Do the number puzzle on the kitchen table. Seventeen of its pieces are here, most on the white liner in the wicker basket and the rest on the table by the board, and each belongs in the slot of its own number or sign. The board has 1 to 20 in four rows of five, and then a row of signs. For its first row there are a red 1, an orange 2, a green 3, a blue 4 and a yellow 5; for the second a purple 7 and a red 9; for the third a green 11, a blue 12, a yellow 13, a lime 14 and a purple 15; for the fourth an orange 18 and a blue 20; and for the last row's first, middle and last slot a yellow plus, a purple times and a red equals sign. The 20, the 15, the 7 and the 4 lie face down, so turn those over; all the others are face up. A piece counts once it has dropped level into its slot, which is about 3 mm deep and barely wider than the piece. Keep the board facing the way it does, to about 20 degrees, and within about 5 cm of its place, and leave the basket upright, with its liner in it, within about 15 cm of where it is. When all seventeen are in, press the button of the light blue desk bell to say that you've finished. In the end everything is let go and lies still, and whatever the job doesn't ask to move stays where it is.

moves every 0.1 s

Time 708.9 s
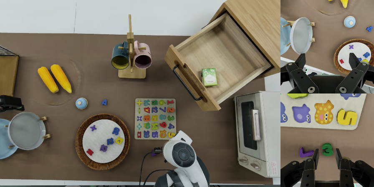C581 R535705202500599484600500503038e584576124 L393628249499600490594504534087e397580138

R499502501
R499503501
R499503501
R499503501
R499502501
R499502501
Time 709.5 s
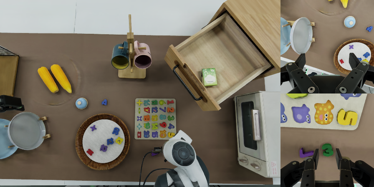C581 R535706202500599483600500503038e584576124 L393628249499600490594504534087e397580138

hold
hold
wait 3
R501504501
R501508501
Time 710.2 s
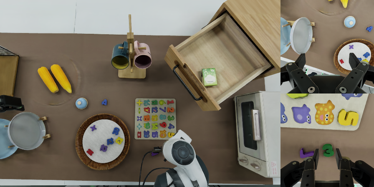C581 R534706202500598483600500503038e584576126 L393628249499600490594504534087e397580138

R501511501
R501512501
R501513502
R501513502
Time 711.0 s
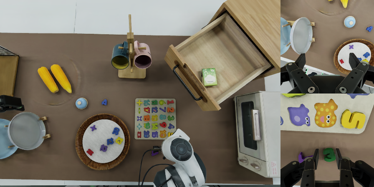C581 R534710202499598481600501503038e583577130 L393628249499600490594504534087e397580138

R503507501
R504506501
R504505501
R504505501
R504504501
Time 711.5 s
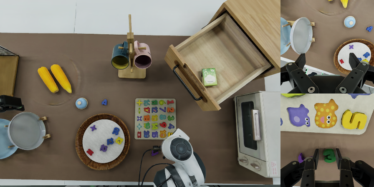C581 R533711202499598481600501503038e583577130 L393628249499600490594504534087e397580138

R504504501
R504504500
R503503499
hold
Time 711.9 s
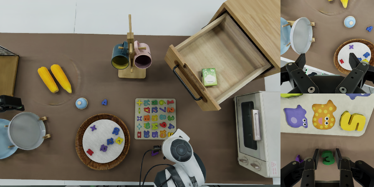C581 R534712202500598483600501504038e583577130 L393628249499600490594504534087e397580138

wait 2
R500498500
R500498500
R500498500
R500498500
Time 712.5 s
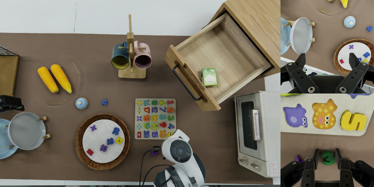C581 R534713202500599483600500504038e583577130 L393628249499600490594504534087e397580138

R501498500
R501498500
hold
hold
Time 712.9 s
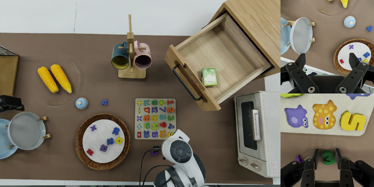C581 R534712202500599484600500504038e583577130 L393628249499600490594504534087e397580138

hold
hold
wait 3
R500500500499500500462
R500500500499500500462
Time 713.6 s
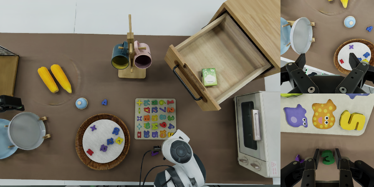C581 R534712202500599484600500503030e583577130 L393628249499600490594504534087e397580138

R500500500499500500464
R500500500499500500476
R500500500499500500476
R500500500499500500476
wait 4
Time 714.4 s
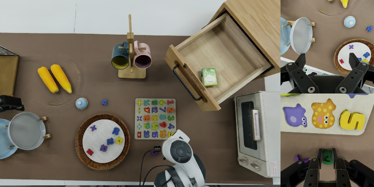C581 R535712202500599483600500503024e583577130 L393628249499600490594504534087e397580138

hold
hold
R499492501 L506505498500502499462
R499484502500501500490 L513510496499505498462
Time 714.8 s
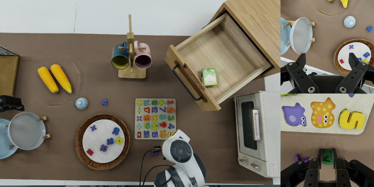C581 R535712201501598483600500503024e583577130 L393628249499600490594504534086e397580138

R503468506502514500490 L528522492498514495463
R507455510504528499490 L541532488498522491481
R515460520506543499490 L554543484498535485500
R520470529506553499490 L561550480499545480500
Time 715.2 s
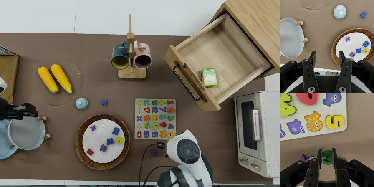C581 R538702206499599486597497475024e585576124 L406637246506599486600495509049e398580137

R519483535505558500490 L562552478501552476500
R515493538504561502490 L561551477503555474500
R508498543503562503490 L557548477505556472500
R503500546503563505490 L555545478508556470500
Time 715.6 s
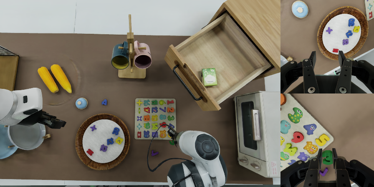C581 R545698217494600493564498424024e585576123 L425652240522595477584470455049e398580136

R499503550502562506490 L554543480511555469500
R497505553501562507490 L553543481513554467500
R496510552500554508490 L553544481515552467500
R495513550499547508490 L554545482516551466500
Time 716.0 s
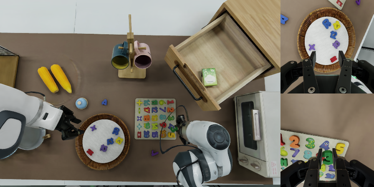C581 R548698230489599500511501401024e586577129 L441664233538588471533457416049e399580137

R494520539499535507490 L553545484517546468500
R492525529499525506490 L551544486517541470500
R492526518500515505490 L547540488515533474500
R492524512500509503490 L543536489514528477500
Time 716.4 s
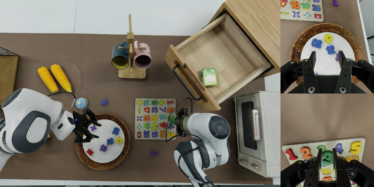C581 R549704237485599502486500401024e587578138 L456676228550579464483469407049e400580141

R492519509501505503490 L538531491511521482500
R493514507501503502490 L534527492510517486500
R494510507502502502490 L528522494508512489500
R494508506 L524519495506509492500
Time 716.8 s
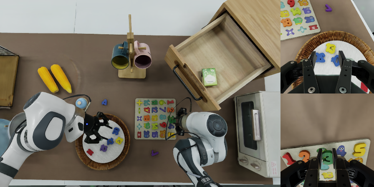C581 R548707238485599502484499401024e587578142 L466684225555575462463481409049e402581145

R494506506 L518514497504505494500
R494506505 L514511498503503496500
R495505505 L510507499502502497500
R495505505 L507505500
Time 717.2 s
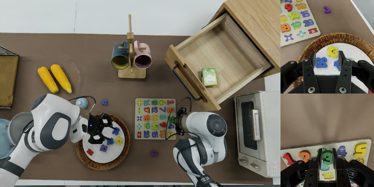C581 R548707238484599502484499401024e587578142 L469687224556574461458485410049e403582147

R495505504 L505503501
R495505504 L505503501
R495505503 L505503501
R495504501 L505503501
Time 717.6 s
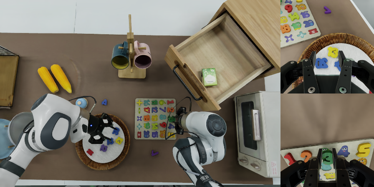C581 R548708240484599503483501401024e587579143 L469687224556573462458485411049e403582147

R496502500 L504503500
R497500499 L503503500
R498499499
R499498499
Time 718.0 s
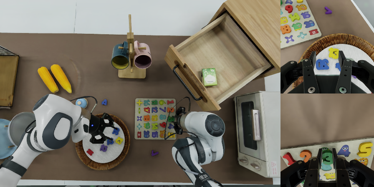C581 R547709240483599504483501401024e587579144 L470688224557573462458486410049e403582147

R500498499
hold
R501498499
R501498499
R501498499
R501498499
R501498499
R501498499
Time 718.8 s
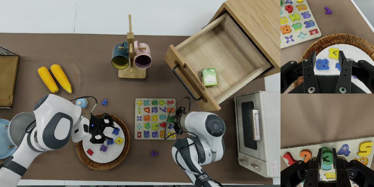C581 R547709240483598504482501402024e587579144 L470688224557573462458486410049e403582147

hold
hold
hold
R501501498
R501501498
R501501498
R501501499
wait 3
R502501502499499500490
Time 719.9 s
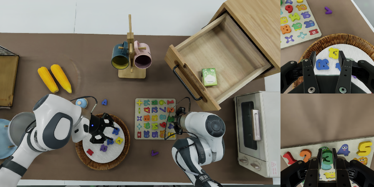C581 R547709239483599504483501402024e587579144 L470688224557573462458486410049e403582147

R502502505499498500490
R502503505
R501504505
R500505505
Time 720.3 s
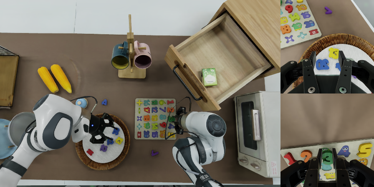C581 R548709240483599504484501401024e587579144 L470688224557573462458486410049e403582147

R500505505
R499505505
R499505505
R499505505
R499505505
R499505506
R499504506
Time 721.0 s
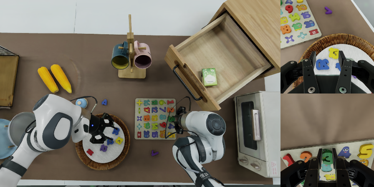C581 R547710240483598503484500401024e587579145 L470688224557573462458486410049e403582147

R500502506
R501501504
R501500502
R502500501
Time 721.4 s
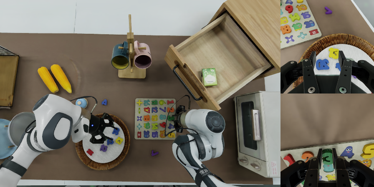C581 R547710241482598502484500401024e588580147 L470688224557573462458486410049e403582147

R502499500
R502499500
hold
hold
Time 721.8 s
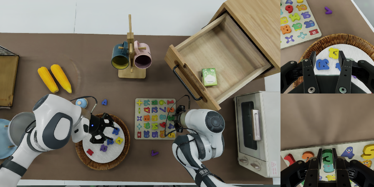C581 R547710242483598503485500401024e588580147 L470688224557573462458486410049e403582147

hold
R501499499500500499514
R501499499500500499508
R500499499500500500508
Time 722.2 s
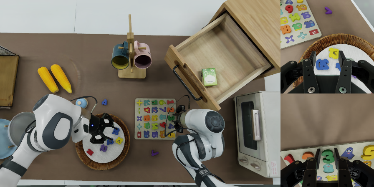C581 R548711242483599502486500401033e588580147 L470688224557573462458486410049e403582147

hold
hold
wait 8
R499497499
R499494499
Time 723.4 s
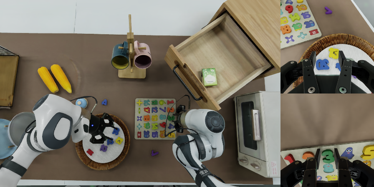C581 R548710241484599502485500401032e588580147 L470688224557573462458486410049e403582147

R499492499500501499500
R498491500
R497491500500500497500
R496493500500500495500
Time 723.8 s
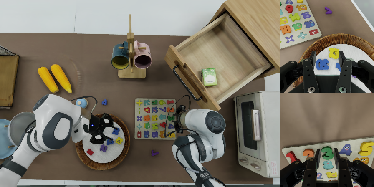C581 R547708241485599502484500401032e587579145 L470688224557573462458486410049e403582147

R495496501500499492500
R493499501499499491500
R492501501499499491468
R491504502499499491468
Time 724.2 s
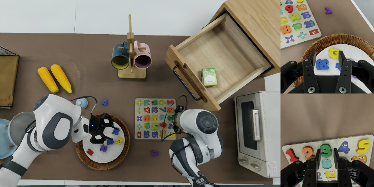C581 R546706240493600501484500401022e587579144 L470688224557573462458486410049e403582147

R492507503499499493470
R492510504499499494487
R493512505499499496500
R494513506500499497500
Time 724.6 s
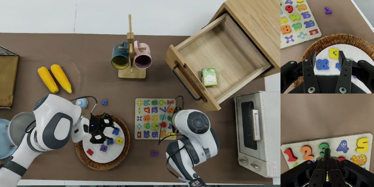C581 R545706240498600501484500401000e586579146 L470688224557573462458486410049e403582147

R495513506
R495512506
R495511506
R495511506
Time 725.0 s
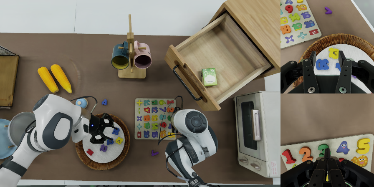C581 R545708240500600500484500401000e586580147 L470688224557573462458486410049e403582147

R495510506
R495510507
R495510507
R494509507
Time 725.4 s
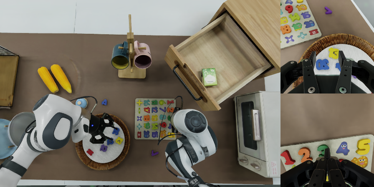C581 R545708239500600500484500401000e586580147 L470688224557573462458486410049e403582147

R494509507
R494508508
R494508508
R495507507
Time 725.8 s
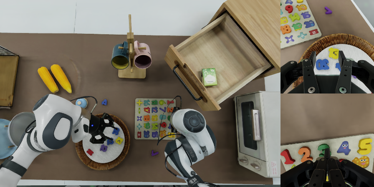C581 R544709240500600500485500401000e586580148 L470688224557573462458486410049e403582147

R497506505
R499503504
R500501502
hold
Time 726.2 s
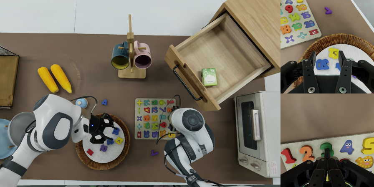C581 R544710241500600501485501401000e586581150 L470688224557573462458486410049e403582147

hold
hold
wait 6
R500493499500501500540 L499508501504500508500
R500485498500501501540 L498517502509500515500
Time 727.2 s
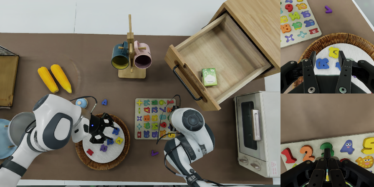C581 R544710242500600501485501401002e586581150 L470688224556574462458486410049e403582147

R492473494501513514539 L498528502519500531500
R484461490502525527525 L500533501527500542500
R483456487501532535513 L503530499529501543500
R494463486501525527500 L506517498521501528500
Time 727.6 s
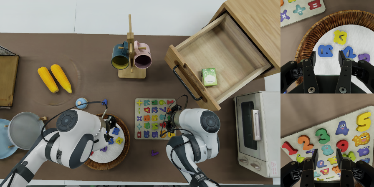C581 R537703242475597503462493408041e586579144 L469699225520597483462492408049e406581141

R496466484500525528500 L503517500519501524500
R497475486500519521500 L496512504512500515500
R492474485496523529500 L496513505509500511500
R487471485493527536500 L500513504507500508500
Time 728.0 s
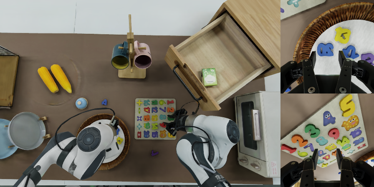C581 R535698239452587510443478421041e587577137 L468702225503600496464497407049e407581139

R483468484487530545500 L501513504505501505500
R480464483484529549500 L504513503503501503500
R479461484480526552500 L506512502
R477459486478523553500 L506512503
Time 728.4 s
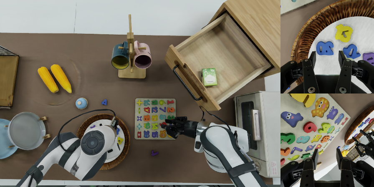C581 R529692235420558516443436449041e589577136 L467704225500600498464498407049e408581139

R477457488476519554500 L507512503
R478458491474516555500 L507512503
R479459493472512553500 L507512503
R480460495472508551500 L507512503
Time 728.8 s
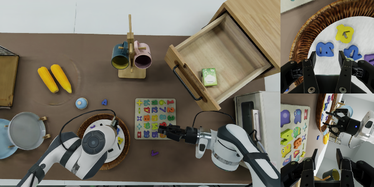C581 R522683229403515519481404479041e592579143 L467706225500600498465498406049e408581140

R483463498477505542500 L507512503
R485466501483503534500 L507511503
R490471503489502524500 L507509503
R493472505494502517500 L507507503
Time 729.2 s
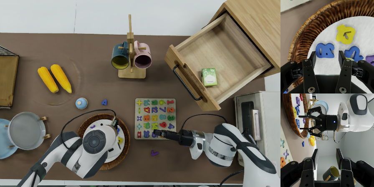C581 R517679226403488520512401499041e593582155 L467707225500600498465498406049e408581141

R496475507498502511500 L507506503
R498477508500502507500 L507506503
R499479508502502505500 L506505502
R500479508502503505500 L504504502
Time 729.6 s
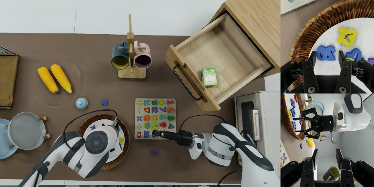C581 R516678226403485520516401502041e593583156 L468709225500600499463499407049e409581142

R500480509503503505500 L502501502
R500480509503503504500 L501499502
R500484507502502503500 L501498502
R501488504 L501498502
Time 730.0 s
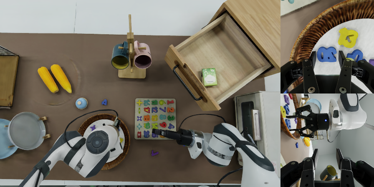C581 R516674228404481522520402500041e593583156 L468709225500600499463499407049e409582143

R501492501
R501495500
R501498499
R500500498
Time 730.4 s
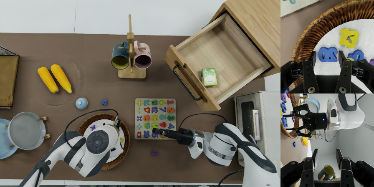C581 R516672229405480522520402499041e593582155 L469709225500600500463500407049e409582143

R500501498
R500502498
R501502498
R501502498
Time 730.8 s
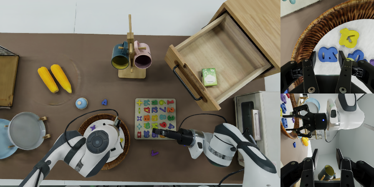C581 R516673228404480522520402499041e593582155 L469709225500600499463499407049e409582143

hold
hold
hold
hold
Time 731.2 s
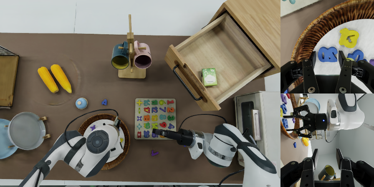C581 R516673228404480522520402499041e593582155 L469709225500600499463499407049e409582143

hold
L499500500500500500460
L499500500500500500460
L499500500500500500460
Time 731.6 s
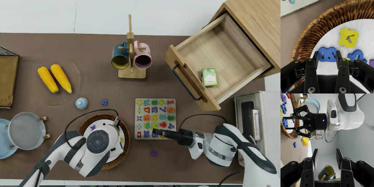C581 R516673228404480522520402499041e593582155 L469709225500600499463499407038e409582143

L499500500500500500462
L499500500500500500462
L499500500500500500462
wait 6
L500491500
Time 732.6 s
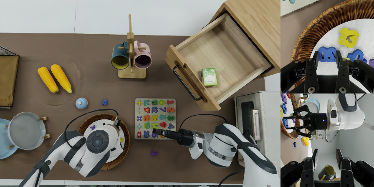C581 R516673228404480522520402499041e593582155 L468709225500600499463499407038e409582143

L500483500500500499490
L506464501501493487490
L512448501501487475490
L522445500499482462490
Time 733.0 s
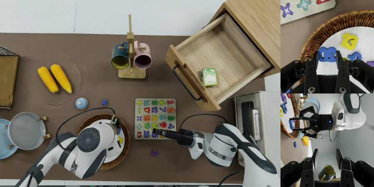C581 R516673228404480522520402499041e593582155 L472700227514599497472501404038e407581139

L529448500499479454490
L532459499498481453490
L523475499500486465490
L526478501499486463490
